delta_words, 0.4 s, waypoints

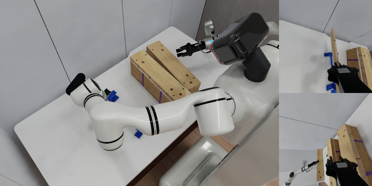R 210 839 836, -95 29 -12, 27 94 19, 35. L -160 844 546, 0 88 47, 59 -38 71, 8. Camera 1032, 0 82 57, 100 0 0

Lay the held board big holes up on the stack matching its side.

R left 46 up 42 near 55 tipnear 11 ccw 7 tipleft 12 open 1 L right 81 up 42 away 41 tipaway 21 tipright 18 close 8
